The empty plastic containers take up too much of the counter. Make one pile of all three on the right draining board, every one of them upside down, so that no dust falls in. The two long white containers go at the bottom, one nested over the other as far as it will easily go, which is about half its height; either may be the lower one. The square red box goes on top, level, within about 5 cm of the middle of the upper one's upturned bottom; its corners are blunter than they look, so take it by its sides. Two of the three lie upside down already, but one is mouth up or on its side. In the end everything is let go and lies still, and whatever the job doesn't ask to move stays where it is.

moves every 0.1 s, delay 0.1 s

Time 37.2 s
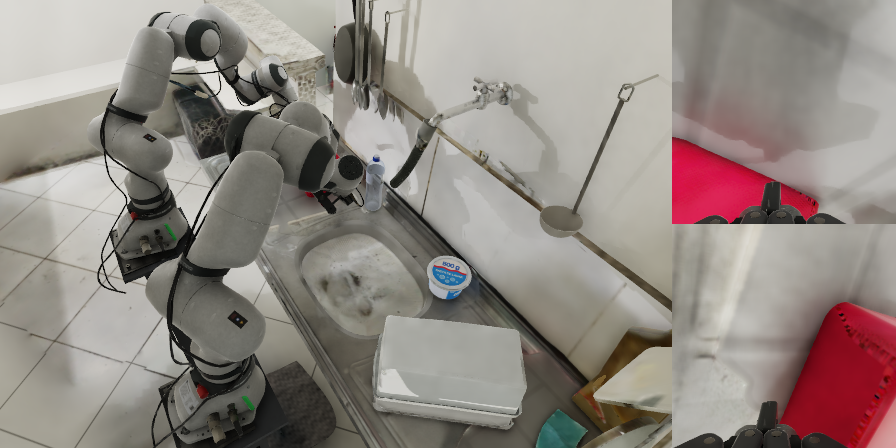C545 R500755538488579561438446557000e476629424 L476754598541577450558520579000e399626553

R484499533508499504500 L512503470492502496500
R484498536507499503500 L515504467493502496500
R485496535507499503500 L515502466493502497500
R483493533507498502500 L514500467493503497500
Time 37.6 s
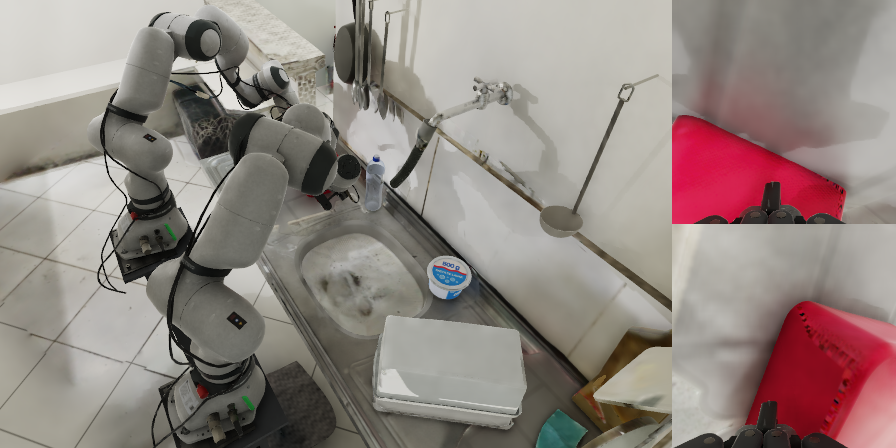C545 R495753546484574565439440553000e477631425 L480754589542572444560524576000e399626553

R484491527506498502500 L510496473494503498500
R483488526505498502500 L509493473494503498500
R481480523505499502500 L508485470493502498500
R479472521505499502500 L506477468493502498500
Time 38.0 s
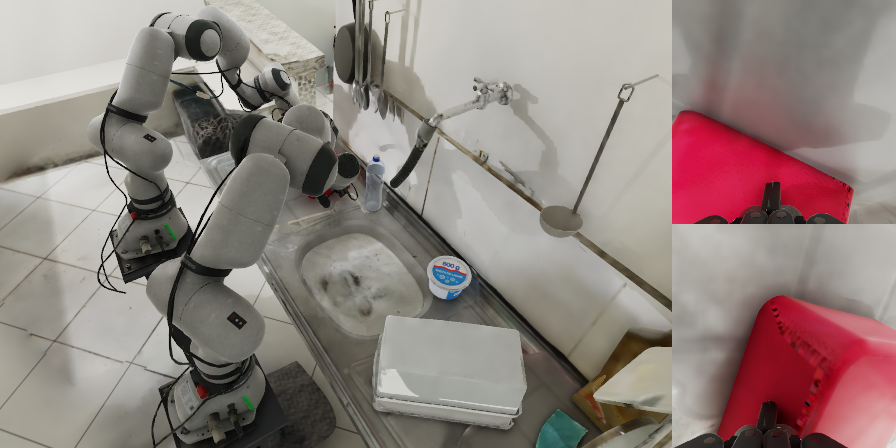C545 R495753548483574566439440552000e477631426 L480754588542571444560524576000e399625552

R477462509504499502500 L504467456492501498500
R474453497503500502500 L503460444492500498500
R472448475502501502500 L502457422491499498500
R471445457502501503500 L502457404490499499500
